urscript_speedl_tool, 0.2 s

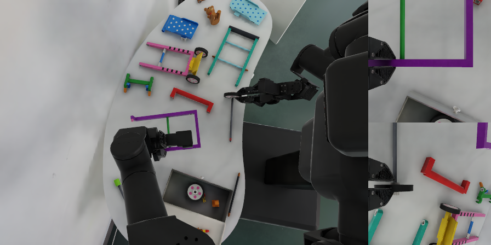R 219 903 335, -63 75 17, 6 -18 98, 12. L -77 864 112, 13 99 1, 9 0 -100, 12. Camera 963, 0 97 24, 100 0 0

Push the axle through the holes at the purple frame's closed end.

speedl(in_tool([0.000, 0.000, 0.000, 0.00, 0.00, 0.00]), a=5) # right
rq_move(255) # right
speedl(in_tool([0.011, -0.041, 0.002, -0.01, 0.00, 0.01]), a=5) # left
rq_move(255) # left
